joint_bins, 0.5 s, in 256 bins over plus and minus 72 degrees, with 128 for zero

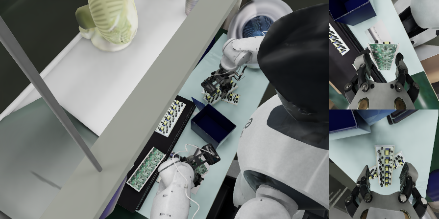R joints -90 -21 77 -114 -36 -37 65, 306 -325 68, 10 23 -97, 92 -40 0, 88. L joints 18 -29 1 -131 51 -45 -36, 219 90 151, -12 -47 -87, -85 50 -15, 66. Camera 169 409 1187, 23 -42 -88, -87 -49 0

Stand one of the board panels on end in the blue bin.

128 128 128 128 128 128 128 187 136 112 118 150 115 132 168 53
